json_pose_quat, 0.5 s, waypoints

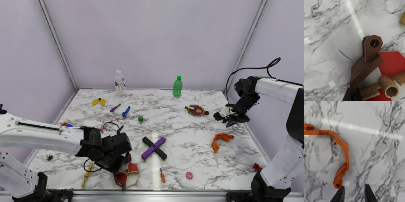R 310 -379 114, 2 22 -98, 98 21 7, 22. L 126 147 47, 24 -10 -97, -39 -92 0, 7. Camera -174 1 659, 77 -1 -64, 0 -100 1
{"right": {"position": [0.310, -0.379, 0.114], "rotation": [0.062, -0.622, -0.775, -0.093], "gripper": 0.022}, "left": {"position": [0.126, 0.147, 0.047], "rotation": [0.027, 0.972, -0.196, 0.127], "gripper": 0.007}}

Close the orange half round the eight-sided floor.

{"right": {"position": [0.300, -0.370, 0.085], "rotation": [0.103, -0.606, -0.784, -0.083], "gripper": 0.023}, "left": {"gripper": 0.000}}
